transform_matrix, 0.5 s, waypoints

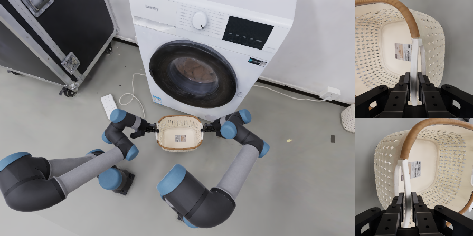R 463 -156 228, -20 58 -79, -29 73 62, 10. L 355 125 220, 22 -57 -79, -29 74 -61, 9. Camera 61 -133 1214, 39 15 -91, 36 -93 0
right matrix: -0.937 -0.286 -0.200 0.463 -0.349 0.733 0.584 -0.156 -0.020 0.617 -0.786 0.228; gripper: 0.010
left matrix: -0.931 -0.294 0.217 0.355 -0.366 0.736 -0.570 0.125 0.008 -0.610 -0.793 0.220; gripper: 0.009

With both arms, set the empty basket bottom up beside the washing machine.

right matrix: -0.966 -0.231 -0.120 0.420 -0.235 0.579 0.781 -0.269 -0.111 0.782 -0.613 0.258; gripper: 0.000
left matrix: -0.967 -0.060 0.246 0.350 -0.230 0.615 -0.754 0.027 -0.106 -0.786 -0.609 0.250; gripper: 0.000
